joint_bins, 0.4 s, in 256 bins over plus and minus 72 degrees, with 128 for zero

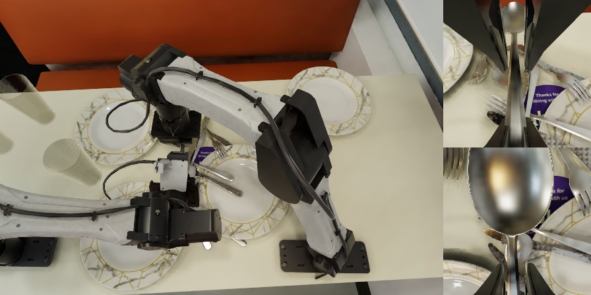R joints 54 123 113 -81 -1 54, 241 -37 120, -2 -1 -100, 0 -100 1, 18. L joints -86 122 85 -43 -63 -77, 182 -35 101, 90 -1 -44, -2 -100 -2, 11. Camera -47 -145 688, 44 2 -90, 2 -100 -2

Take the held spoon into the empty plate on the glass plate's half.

125 129 143 114 127 126 94 128 128 129 127 127 127 0
